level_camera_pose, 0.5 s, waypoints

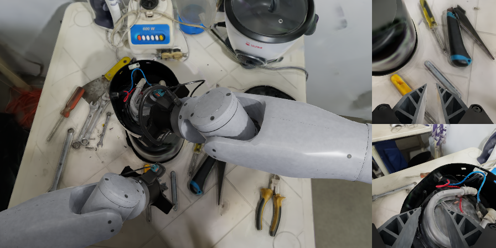R -95 641 287, -62 67 40, 55 0 84, 28. L -64 814 162, 29 89 35, 78 0 -63, 11. Camera 909, 0 93 37, 100 0 0
R476660322438567540555500584028 L484704290529589535578500437011

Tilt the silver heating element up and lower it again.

R474667323437567540554500584028 L484704291528589535578500437011
